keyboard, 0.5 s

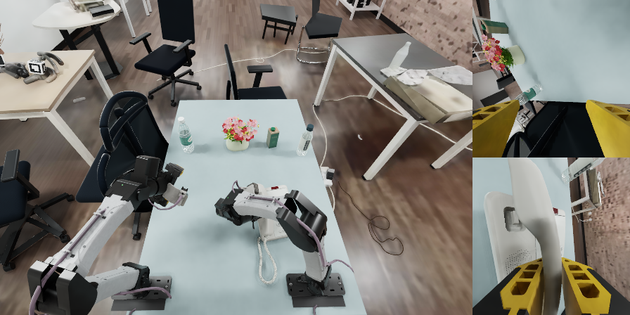R 126 792 405, 66 54 52, 65 -76 -3, 18. L -235 697 445, 28 76 58, -44 64 -63, 93. Camera 895, 0 77 64, 100 0 0

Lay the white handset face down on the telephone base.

R> d1 f12 x18
